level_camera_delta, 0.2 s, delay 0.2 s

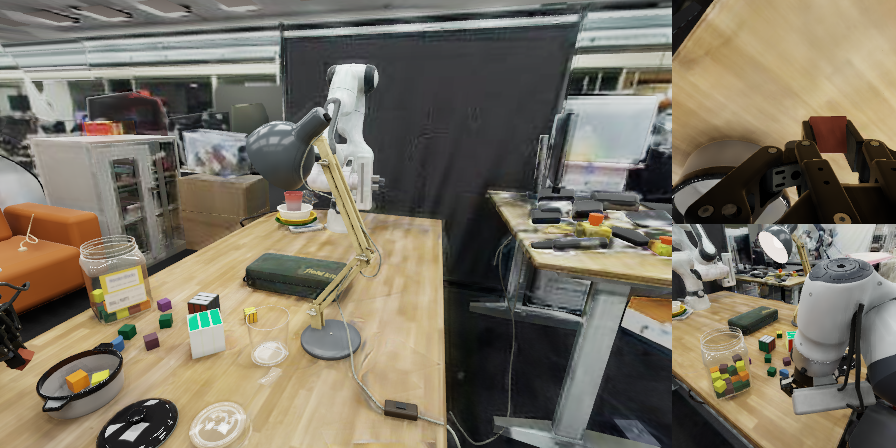R -588 432 512, 23 96 15, -46 -3 89, 26. Camera 493, 0 30 95, 100 -2 0

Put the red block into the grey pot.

R499494497498500500474
